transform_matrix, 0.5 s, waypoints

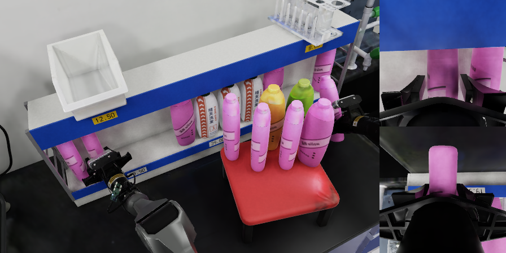R 437 -335 91, 80 -8 -60, 10 100 -1, 44. L 635 449 149, 97 23 -5, -23 97 0, 55. Camera -99 369 905, 67 -22 -71, -41 -91 -10
right matrix: -0.597 0.096 0.797 0.437 0.052 0.995 -0.081 -0.335 -0.801 -0.007 -0.599 0.091; gripper: 0.044
left matrix: -0.048 -0.230 0.972 0.635 -0.012 0.973 0.230 0.449 -0.999 0.000 -0.049 0.149; gripper: 0.055

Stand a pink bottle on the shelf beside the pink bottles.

right matrix: -0.539 0.098 0.837 0.446 0.053 0.995 -0.083 -0.335 -0.841 0.000 -0.542 0.116; gripper: 0.033
left matrix: -0.048 -0.230 0.972 0.635 -0.012 0.973 0.230 0.449 -0.999 0.000 -0.050 0.149; gripper: 0.054
